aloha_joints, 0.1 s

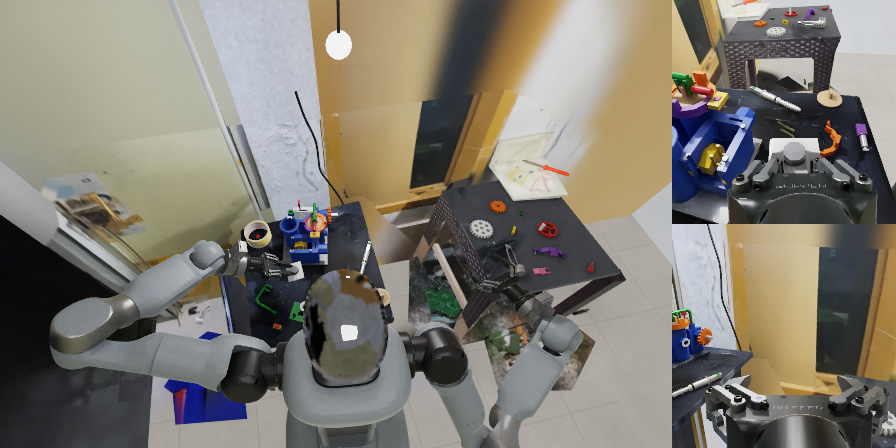R joints -103 67 100 116 31 -26 -72, 305 -469 218, 90 35 -24, 37 -93 4, 102. L joints 88 23 -29 -119 -73 1 41, 356 142 160, 12 -77 -63, -98 -18 3, 26. Camera -173 16 1247, 54 -3 -84, -8 -100 -2
[1.543, 0.398, -0.501, -2.072, -1.267, 0.021, 0.713, 0.25, -1.803, 1.163, 1.751, 2.021, 0.542, -0.460, -1.255, 1.00]

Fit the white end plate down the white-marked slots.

[1.527, 0.338, -0.455, -2.058, -1.380, 0.025, 0.691, 0.09, -1.803, 1.163, 1.751, 2.021, 0.542, -0.460, -1.255, 1.00]
